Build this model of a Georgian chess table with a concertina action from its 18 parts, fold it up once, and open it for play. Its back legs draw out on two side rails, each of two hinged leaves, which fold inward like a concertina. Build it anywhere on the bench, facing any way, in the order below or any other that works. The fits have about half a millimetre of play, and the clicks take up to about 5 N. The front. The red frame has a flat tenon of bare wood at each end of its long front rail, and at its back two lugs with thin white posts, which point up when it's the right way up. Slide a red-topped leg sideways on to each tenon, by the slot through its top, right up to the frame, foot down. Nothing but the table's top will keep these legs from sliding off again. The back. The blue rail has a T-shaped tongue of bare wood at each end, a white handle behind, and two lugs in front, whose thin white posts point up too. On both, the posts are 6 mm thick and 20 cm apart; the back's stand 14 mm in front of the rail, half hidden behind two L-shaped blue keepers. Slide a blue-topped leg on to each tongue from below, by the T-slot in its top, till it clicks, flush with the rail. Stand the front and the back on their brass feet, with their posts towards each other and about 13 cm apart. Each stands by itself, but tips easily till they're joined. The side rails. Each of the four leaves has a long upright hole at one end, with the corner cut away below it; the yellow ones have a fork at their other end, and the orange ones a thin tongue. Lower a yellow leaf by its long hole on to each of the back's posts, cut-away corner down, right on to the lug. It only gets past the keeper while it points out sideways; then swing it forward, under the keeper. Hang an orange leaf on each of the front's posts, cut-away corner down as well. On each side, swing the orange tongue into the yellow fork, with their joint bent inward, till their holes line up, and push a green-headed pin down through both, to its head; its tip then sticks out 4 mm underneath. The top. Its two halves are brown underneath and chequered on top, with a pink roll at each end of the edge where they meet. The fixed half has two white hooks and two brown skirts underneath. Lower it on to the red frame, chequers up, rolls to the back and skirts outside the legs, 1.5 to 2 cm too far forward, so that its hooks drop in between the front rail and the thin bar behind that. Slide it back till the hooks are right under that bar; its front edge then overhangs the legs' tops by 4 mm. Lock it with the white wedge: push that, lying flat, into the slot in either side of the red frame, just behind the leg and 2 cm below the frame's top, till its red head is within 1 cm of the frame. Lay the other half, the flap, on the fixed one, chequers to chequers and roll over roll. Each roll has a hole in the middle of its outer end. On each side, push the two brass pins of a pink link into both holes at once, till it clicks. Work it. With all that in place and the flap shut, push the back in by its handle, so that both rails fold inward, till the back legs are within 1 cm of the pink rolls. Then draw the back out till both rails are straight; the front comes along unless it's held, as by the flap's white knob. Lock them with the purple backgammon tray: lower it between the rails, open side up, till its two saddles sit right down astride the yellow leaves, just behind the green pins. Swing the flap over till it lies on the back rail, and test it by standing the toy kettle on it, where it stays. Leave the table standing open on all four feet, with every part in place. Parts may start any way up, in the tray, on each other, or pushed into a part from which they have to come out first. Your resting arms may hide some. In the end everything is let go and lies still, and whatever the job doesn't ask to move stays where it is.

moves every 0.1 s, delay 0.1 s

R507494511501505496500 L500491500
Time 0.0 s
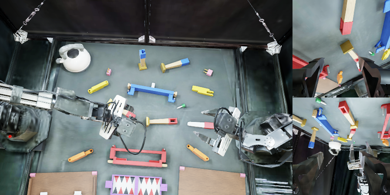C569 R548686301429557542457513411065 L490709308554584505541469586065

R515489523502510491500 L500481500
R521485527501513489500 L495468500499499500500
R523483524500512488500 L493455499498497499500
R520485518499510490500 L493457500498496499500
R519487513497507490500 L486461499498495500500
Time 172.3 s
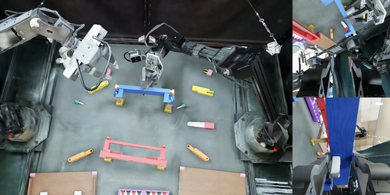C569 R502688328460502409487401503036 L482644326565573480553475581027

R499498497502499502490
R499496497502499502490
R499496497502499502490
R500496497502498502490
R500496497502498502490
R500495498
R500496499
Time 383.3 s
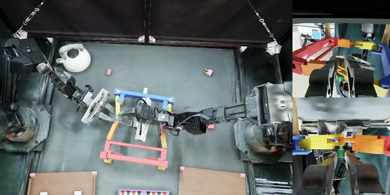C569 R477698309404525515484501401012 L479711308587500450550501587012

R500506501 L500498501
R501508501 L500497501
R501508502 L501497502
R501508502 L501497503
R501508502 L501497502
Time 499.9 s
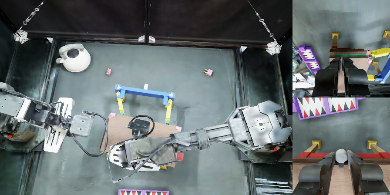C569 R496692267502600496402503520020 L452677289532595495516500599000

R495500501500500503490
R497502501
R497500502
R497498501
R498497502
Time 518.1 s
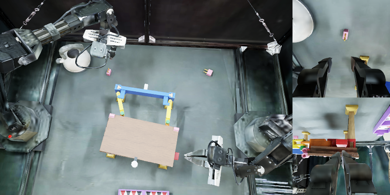C569 R537697274415549517480500402000 L462701371484595472598511483035

L473507518488509498500
L488512512485504499500
L503516506483501499500
L508514500485501499500
L509509497488500500500
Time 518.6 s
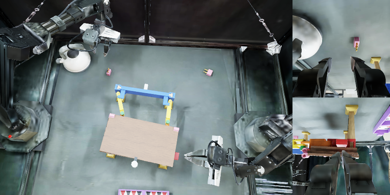C569 R537697274415549517480500402000 L457709379482587455596505473035

L509505495490499500500
L508504495491499501500
L506502495492499501500
L505500496494499501500
L505499496495499500500
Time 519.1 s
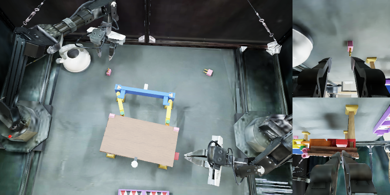C569 R537697274415549517480500402000 L461715378482581444596502472035

L504498496495499500500
L504497496495499500500
L504497496495499501500
L502495496496499501500
L501493496
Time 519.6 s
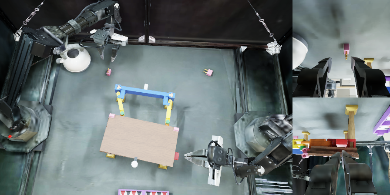C569 R537697274415549517480500402000 L463718377482577439596501474035

L500491497
L500491497
L500491497
L499491498
L499492499
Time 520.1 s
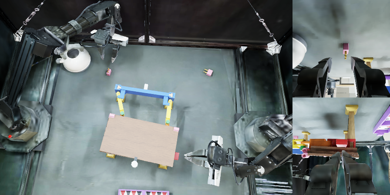C569 R537697274415549517480500402000 L463718377482576438597502474035

L500494499
L500495500
L500495500
L500496500
L500497500
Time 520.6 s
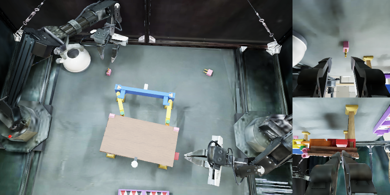C569 R537697274415549517480500402000 L463717376482576437597501474035

hold
hold
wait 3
L504511495496500500500
L508521491492500501500
L507521491492500501500
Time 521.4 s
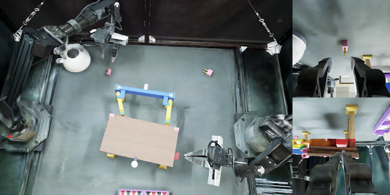C569 R537697274415549517480500402000 L463717376483575436597500474035

L503522488495500501500
L502519486
L500520484
L500514487
L500510489
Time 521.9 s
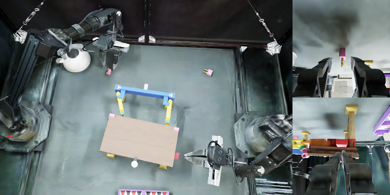C569 R537697274415549517480500402000 L464725372482571432597501476035

L500507491
L500506492
L501506492
L500506492
L500506491
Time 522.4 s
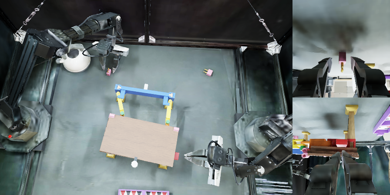C569 R537697274415549517480500402000 L463728369482571432597501476035

L500507491
L501505494
L501503495
L501501497
L501501497
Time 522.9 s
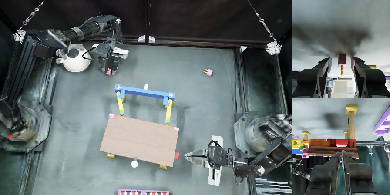C569 R537697274415549517480500402000 L463730367482572432597501476035

L501501497499502500464
L501501497499502500464
L501501498499501500478
L500501499499501500487
L500502500499500500487
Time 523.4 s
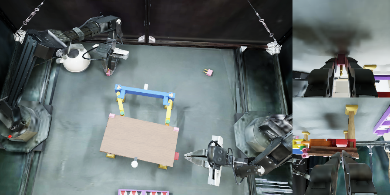C569 R537697274415549517480500402000 L463729366482571432597501475014

L500501500499500500487
hold
L500502501
L500502501
hold
hold
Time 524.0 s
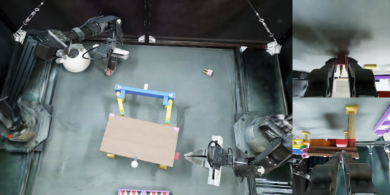C569 R537697274415549517480500402000 L463729366482571432597500474014

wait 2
L500491500
L500482500
L498473498503496504490
L497466496506492508490
L494468493508488512490
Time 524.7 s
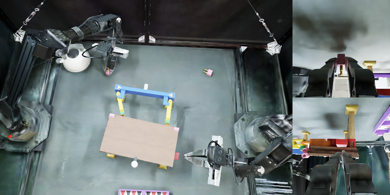C569 R537697274415549517480500402000 L462725366481571432597503477014

L492474489508487514490
L491480488508486514490
L491483488508486514490
L490485488508485514490
L490486487508485514490
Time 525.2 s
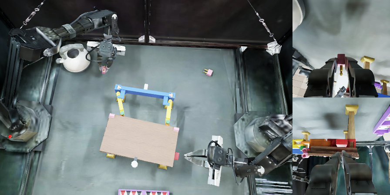C569 R537697274415549517480500402000 L459716363481574436597526500014

L489486486509485514490
L489486487509485514490
L488487486509485513490
L487488485508485513490
L486489486509485513490
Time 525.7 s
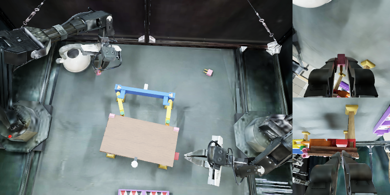C569 R537697274415549517480500402000 L454711358479578441586543528014

L486489485509485513490
L486490485509485512490
L486490485509485512490
L485492485508484512490
L485492484509484511490
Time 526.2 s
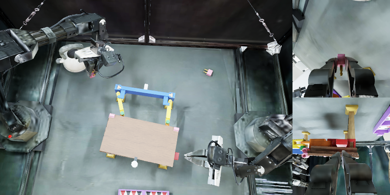C569 R537697274415549517480500402000 L448707353478582447566552554014

L484493484509484511490
L484494484509484511490
L483495484509484512490
L482496484509484512490
L480499484509486513490
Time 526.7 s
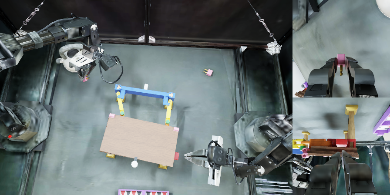C569 R537697274415549517480500402000 L442704347477585453540552575013

L478501485510488514490
L476504487510492517490
L474506489510495519490
L473507493510499520490
L473506496510502521490
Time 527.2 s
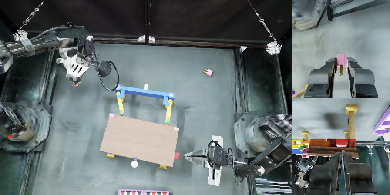C569 R537697274415549517480500402000 L433704343464585462515546588013

L474505499510504521490
L475505500510506521490
L477505503510506521490
L478504505511507521490
L481504508513507520490
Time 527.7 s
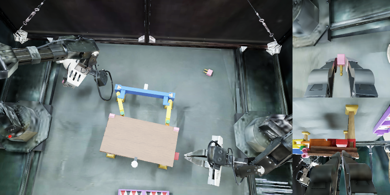C569 R537697274415549517480500402000 L424705344440577478509533594013

L484505509514507519490
L493514513516505515490
L501522516518504511490
L510531515515501504490
L515533512511498499490
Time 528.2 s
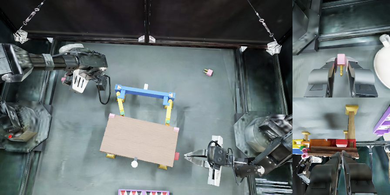C569 R537697274415549517480500402000 L422710349425566499509512599013

L517532511508497496490
L513524509505498497490
L509520506504498497490
L507518505503498498490
L505518504503498498490
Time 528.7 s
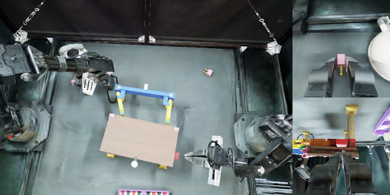C569 R537697274415549517480500402000 L428720352429570502506503600013

L505515504503499499490
L502513503
L500511503
L499509503
L500509502
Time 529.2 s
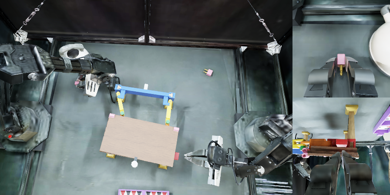C569 R537697274415549517480500402000 L429726352430571502505501600013

L499510502
L499509502
L498506502
L498504502
L498503502
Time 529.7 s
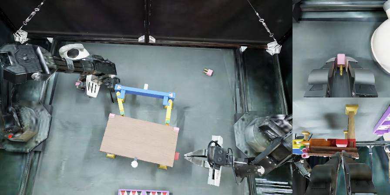C569 R537697274415549517480500402000 L430728352430571502504501600013

L498503502
L498503502
L498503502
L498503502
L498503501
L498503501
L499502501
L498503501
L498503501
L499502502
L499502501
L499502501
L499503501
L499503501
L499503501500500500514
L499503501500500500511
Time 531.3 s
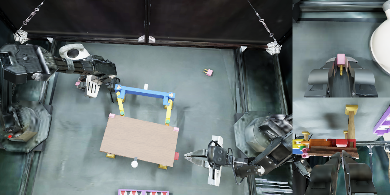C569 R537697274415549517480500402000 L429728352429571503505500600014

L499502501500500500509
hold
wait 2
L506493499
L511487499
L524475500
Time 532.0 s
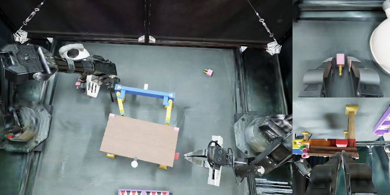C569 R537697274415549517480500402000 L430728353429571503504500600023

L533467500501501498500
L535454502503501493500
L533445504505500488500
L525440507508500483500
L518438507509500480500
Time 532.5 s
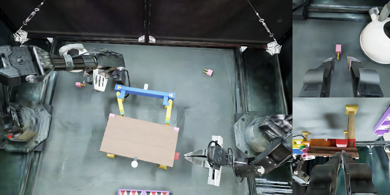C569 R537697274415549517480500402000 L441713354434575505502496600023

L511438506510500479500
L507438506510499479500
L503443504509499480500
L500448504509499482500
L500467503506500488500
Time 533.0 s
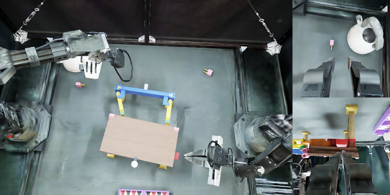C569 R537697274415549517480500402000 L444688356457589514498483599023

L502483501503501494500
L502493501
L503496501
L503496501
L503496501
L503496501
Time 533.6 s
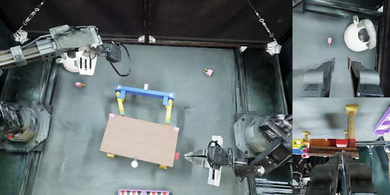C569 R537697274415549517480500402000 L443683356463591517496480598023

L502497501
hold
hold
hold
hold
L495505498495502495512
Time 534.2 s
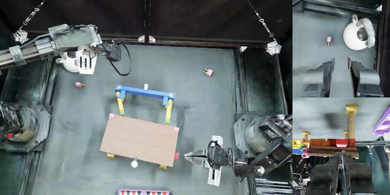C569 R537697274415549517480500402000 L444682357464592518497480598023

L489509497490505491512
L484515495486506488508
L482519493485506487500
L484523490485507486500
L486527489485506485500
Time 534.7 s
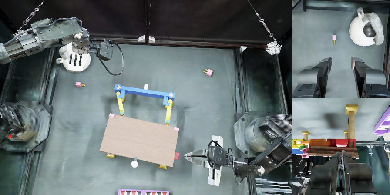C569 R537697274415549517480500402000 L440686356480598506505495600035

L488531488485505484500
L489534487486504484500
L490535488488502482500
L490535488489501481500
L490533490492499479500
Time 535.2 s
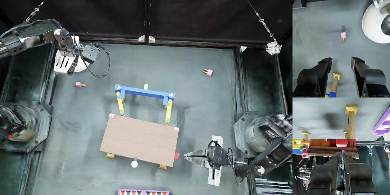C569 R537697274415549517480500402000 L435697353505599488516511598035

L490533491494497479500
L490530493497494480500
L491526495499492483500
L492521495500492487500
L493518495500493491500
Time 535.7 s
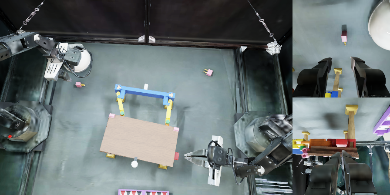C569 R537697274415549517480500402000 L431708352534593486517509598035

L494516496500494493500
L494515495499495495500
L495514495499495496500
L495514495499495496500
L495514495499495496500
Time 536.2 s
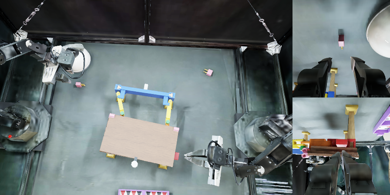C569 R537697274415549517480500402000 L429712353544590492512503599035

L495514495498495496500
L496511494498496498500
L498509493497497499500
L499507493496499500500
L499506492496499500500
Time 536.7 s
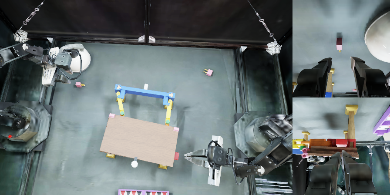C569 R537697274415549517480500402000 L427714354548588496508500600035

L499507492496499500500
L499506493496499500500
L499506494497500500500
L499504496
L500503497
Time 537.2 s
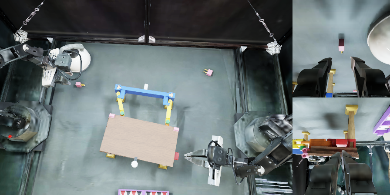C569 R537697274415549517480500402000 L427715353548588494508502600035

hold
hold
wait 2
L497499501502498499500
L494498502503496498500
L499509503503496498500
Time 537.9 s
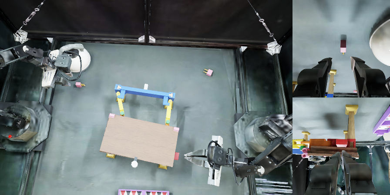C569 R537697274415549517480500402000 L427716352548587494507503600035

L505518503502497499500
L509523500
L508519499
L508516499
L507513500
